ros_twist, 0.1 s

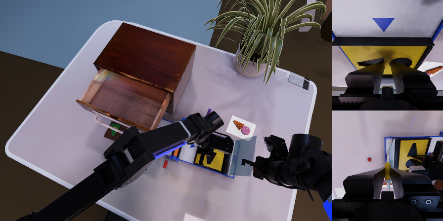R 358 -270 199, 10 14 -99, -1 99 14, 10. L 416 -139 44, 0 -45 -89, 100 1 0, 13. Camera 225 -25 803, 36 14 -92, 32 -95 -2

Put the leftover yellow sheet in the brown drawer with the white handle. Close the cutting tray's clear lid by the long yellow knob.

right_twist: {linear: {x: 0.005, y: 0.009, z: 0.000}, angular: {x: 0.04, y: 0.05, z: 0.00}}
right_gripper: {position: 0.000}
left_twist: {linear: {x: 0.000, y: 0.000, z: 0.000}, angular: {x: 0.00, y: 0.00, z: 0.00}}
left_gripper: {position: 0.005}
